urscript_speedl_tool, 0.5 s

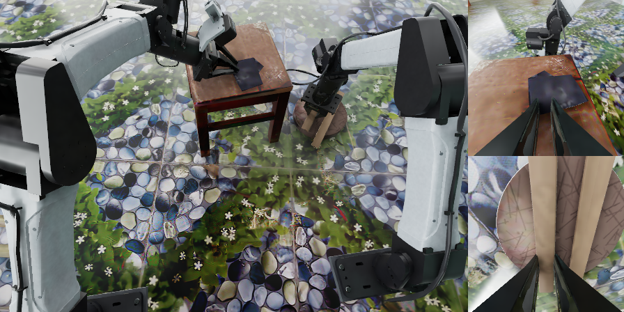R 267 631 431, 5 100 6, 87 -1 -50, 24. L 3 413 413, 85 51 13, 15 0 -99, 20. Camera 677, 1 92 40, 100 -2 0

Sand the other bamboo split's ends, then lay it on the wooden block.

speedl(in_tool([0.005, -0.002, -0.020, 0.00, 0.00, 0.00]), a=5) # right
rq_move(145) # right
speedl(in_tool([0.039, 0.002, -0.013, 0.00, 0.10, 0.07]), a=5) # left
rq_move(203) # left
